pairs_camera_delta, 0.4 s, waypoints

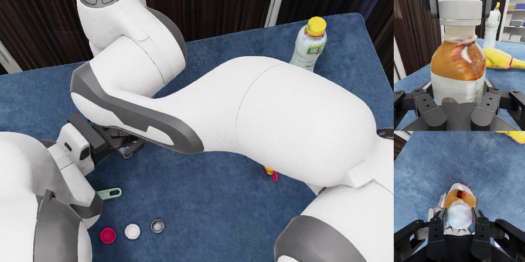R -132 -74 944, 0 37 93, 78 58 -23, 38. L -132 -34 1045, 70 -52 49, 69 67 -28, 64. Camera 1038, 0 -38 -93

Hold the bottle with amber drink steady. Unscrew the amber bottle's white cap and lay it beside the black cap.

R: position x=+2 y=-3 z=-15 rotation rx=-0.4 ry=+0.1 rz=-0.7 grip=-38 | L: position x=+0 y=+0 z=+0 rotation rx=-0.1 ry=-0.1 rz=-0.4 grip=-39
